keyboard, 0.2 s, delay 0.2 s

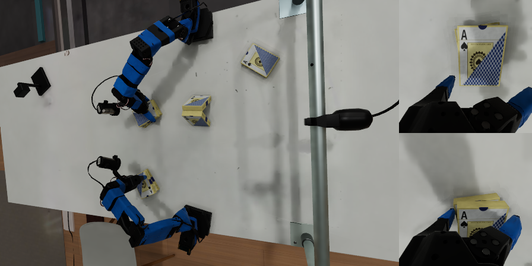R -431 622 47, -7 99 -8, 45 -4 -89, 74. L -450 589 -217, 4 100 -3, -89 2 -45, 84. Camera 645, -36 93 -7, 93 36 0

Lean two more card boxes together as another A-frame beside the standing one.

R> a1 r1 x51
